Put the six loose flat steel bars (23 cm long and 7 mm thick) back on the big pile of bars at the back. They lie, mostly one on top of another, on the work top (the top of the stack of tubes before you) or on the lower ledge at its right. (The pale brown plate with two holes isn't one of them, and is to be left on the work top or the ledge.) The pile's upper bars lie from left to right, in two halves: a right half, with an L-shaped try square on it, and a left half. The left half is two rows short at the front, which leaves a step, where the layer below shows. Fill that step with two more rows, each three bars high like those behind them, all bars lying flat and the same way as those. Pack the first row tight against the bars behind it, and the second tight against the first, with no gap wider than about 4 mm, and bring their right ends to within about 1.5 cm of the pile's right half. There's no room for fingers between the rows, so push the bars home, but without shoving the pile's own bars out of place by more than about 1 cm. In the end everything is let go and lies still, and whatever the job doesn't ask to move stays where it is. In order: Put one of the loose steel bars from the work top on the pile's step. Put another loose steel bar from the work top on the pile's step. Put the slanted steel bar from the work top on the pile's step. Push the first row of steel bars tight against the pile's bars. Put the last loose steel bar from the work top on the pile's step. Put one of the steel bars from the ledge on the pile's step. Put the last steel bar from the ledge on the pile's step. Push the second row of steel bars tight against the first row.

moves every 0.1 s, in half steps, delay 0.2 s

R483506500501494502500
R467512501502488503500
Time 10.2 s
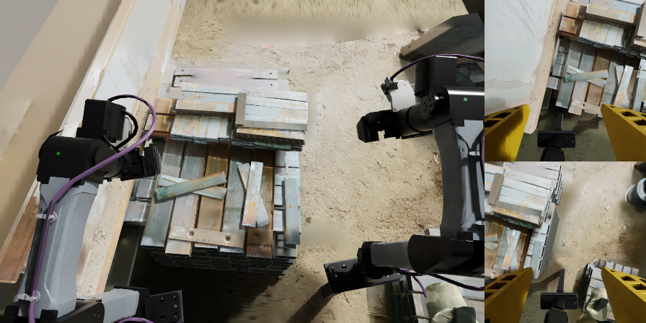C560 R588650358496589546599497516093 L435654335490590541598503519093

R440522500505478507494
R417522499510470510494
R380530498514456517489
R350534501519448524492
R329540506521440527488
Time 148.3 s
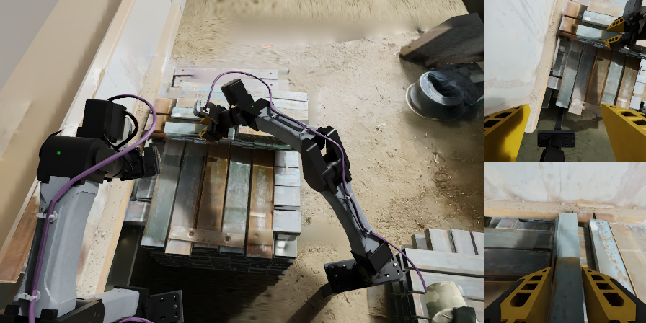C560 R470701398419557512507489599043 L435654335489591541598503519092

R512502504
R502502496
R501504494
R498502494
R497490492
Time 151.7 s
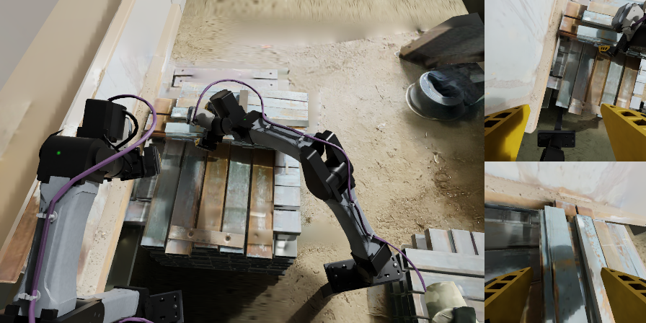C560 R470700399434561544523460589092 L435654335489591541598503519092

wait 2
R508500509498504501500
R517500517
R526500531498508501500
R533502545498512501500
R540502555500514500500
R542506561500516500500
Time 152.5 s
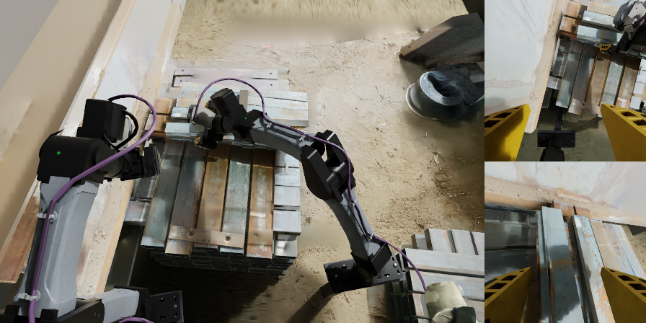C560 R471699401434560545524461589092 L435654335489591541598503519092

R546506563500518500500
R549506564500518500500
R545508554499516498500
R537508543499514498500
R531510534501512497500
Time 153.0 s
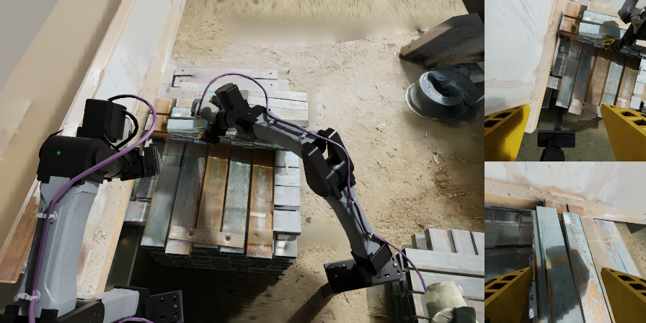C560 R473699406434560546527461588093 L435654335489591541598503519092

R530510530501512497500
R530510530501512497500
R529510528501512497500
R528508529501512497500
R527510528501510497500
R524508525501508497500
R523508523501508497500
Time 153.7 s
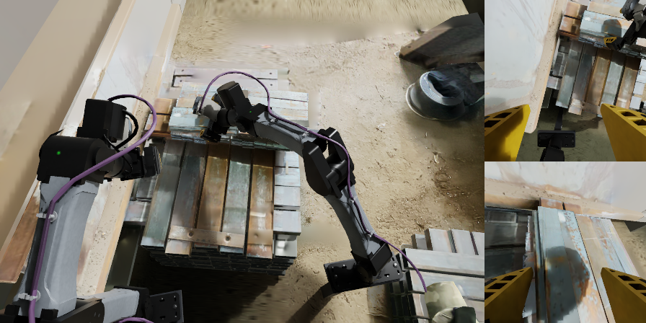C560 R474699407435560547528462588093 L435654335489591541598503519092

R523508523502508496500
R526510531502510496500
R529512538502512496500
R531512544502512496500
R533514548502514496500
R533512548504516495500
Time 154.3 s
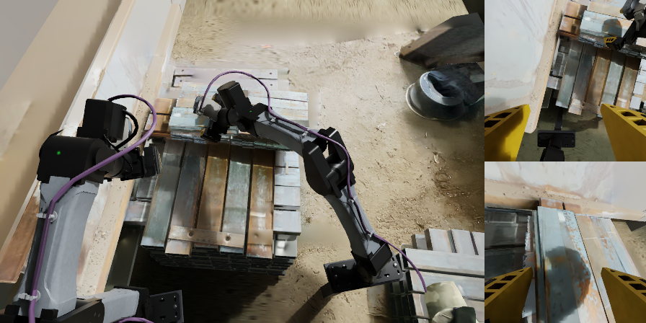C560 R474699407434560546528463589093 L435654335489591541598503519092

R531512542505514494500
R529512536505514494500
R529512531505512494500
R529512531505512494500
R529512531505512494500
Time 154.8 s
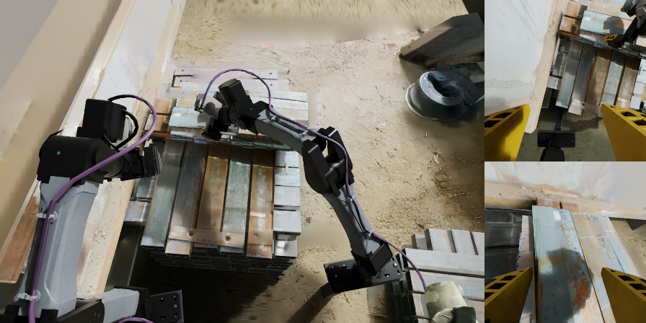C560 R475699409435560546530464588093 L435654335489591541598503519092

R529512531505512494500
R529512531505512494500
R522510521505512494500
R518508512505512494500
R503504486505512494500
R486498459505512494500
R475474422505512494500
R465452386504508492500
R489434350493496497500
R506410323486482507500
R542406315477472516500
